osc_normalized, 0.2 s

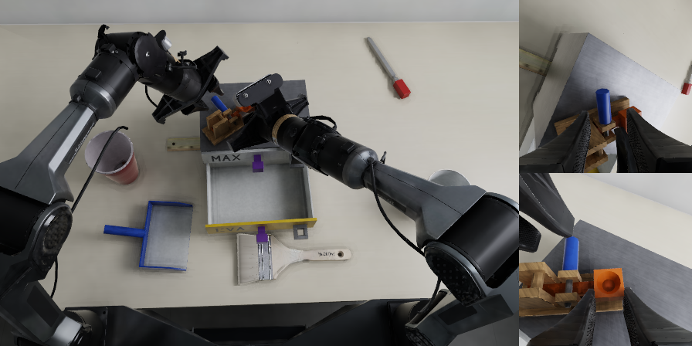R 387 -12 162, 63 42 -66, 56 -83 0, 26. L 405 65 196, 24 -41 -88, 49 -73 47, 34. Camera -3 -2 848, 36 -3 -93, -3 -100 2

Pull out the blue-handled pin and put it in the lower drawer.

[0.000, 0.000, 0.000, 0.000, 0.000, 0.000, 0.75, 0.002, 0.000, 0.000, 0.000, 0.000, 0.000, 0.33]
